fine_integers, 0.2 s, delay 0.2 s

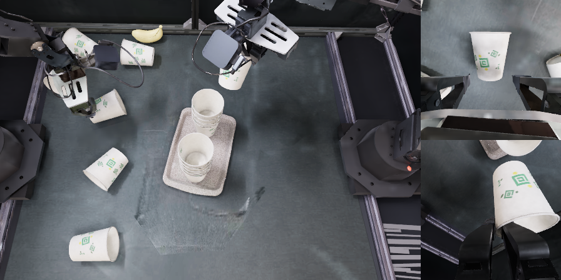R 140 -116 233, 1 -9 -100, 66 75 -6, 3. L 128 262 81, 4 -11 -99, -92 -39 0, 63. Camera -244 0 711, 40 -5 -92, -2 -100 5
13965,-11552,23266,10942,28962,-1217,320,12842,26193,8147,25621,-16943,1502,6336

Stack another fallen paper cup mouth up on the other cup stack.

10653,-8247,24652,10131,26959,-1048,0,12844,26206,8193,25622,-16925,1530,6340
